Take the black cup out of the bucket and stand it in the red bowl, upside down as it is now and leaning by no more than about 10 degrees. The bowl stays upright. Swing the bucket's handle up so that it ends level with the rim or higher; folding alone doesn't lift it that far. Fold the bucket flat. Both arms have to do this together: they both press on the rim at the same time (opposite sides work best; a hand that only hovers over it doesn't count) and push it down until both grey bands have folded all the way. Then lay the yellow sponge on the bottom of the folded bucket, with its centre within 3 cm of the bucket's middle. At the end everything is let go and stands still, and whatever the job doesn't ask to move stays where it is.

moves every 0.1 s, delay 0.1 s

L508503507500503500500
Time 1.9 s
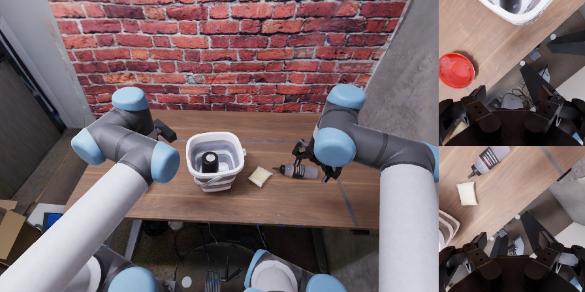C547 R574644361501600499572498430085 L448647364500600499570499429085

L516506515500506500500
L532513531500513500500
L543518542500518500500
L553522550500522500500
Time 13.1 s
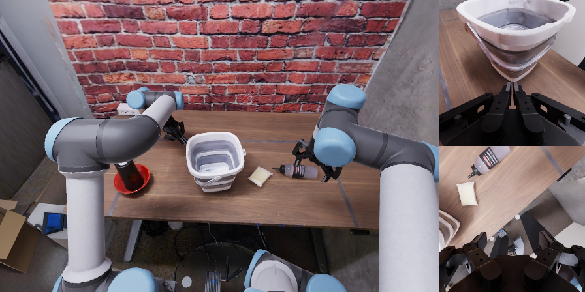C547 R574644361501600499572498430085 L460688439565560452441499419003

L505503503
hold
hold
hold
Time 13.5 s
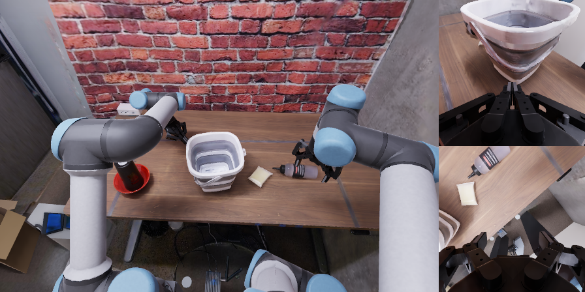C547 R574644361501600499572498430085 L462689440566557451440500420001

hold
L506506496
L513513491
L520519485500501500499
L523520483
L521516484
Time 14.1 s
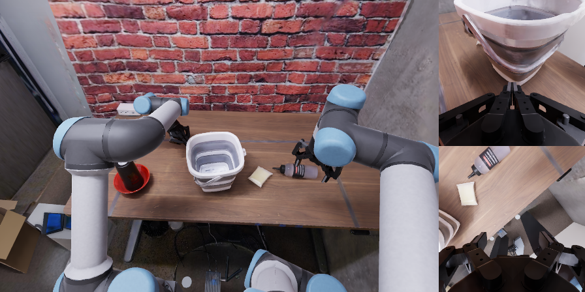C547 R574644361501600499572498430085 L467694437565557450440500420001

L517511486
L511502490
L507497492
L501490496
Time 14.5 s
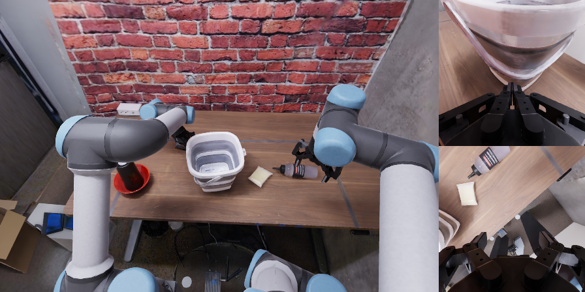C547 R574644361501600499572498430085 L473698432565557450440499420001

L496487498
L491483499
L489482499
L486479499
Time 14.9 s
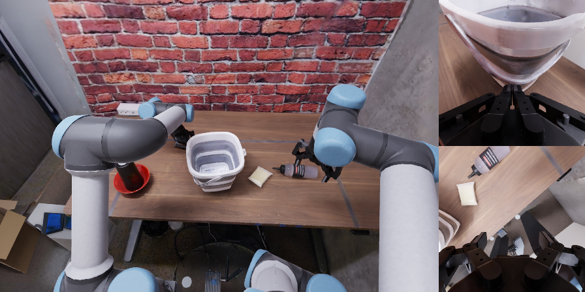C547 R574644361501600499572498430085 L472695431565557450440499420001

L485476499
L485474500
L487473500
L490472500
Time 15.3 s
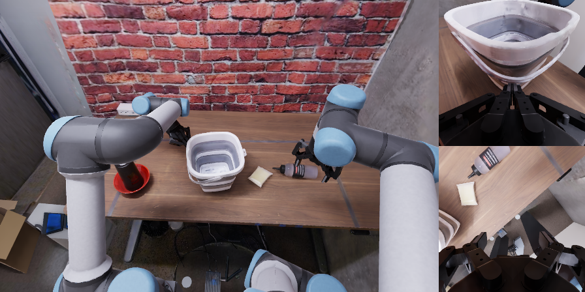C547 R574644361501600499572498430085 L467687431565557450440499420001

L491471499
L494471500
L495471500
L498471501
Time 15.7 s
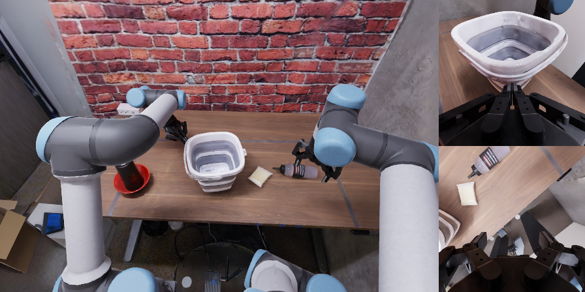C547 R574644361501600499572498430085 L464677430565557450440499420001

L500470500
L503471501
L505471500
L506474501
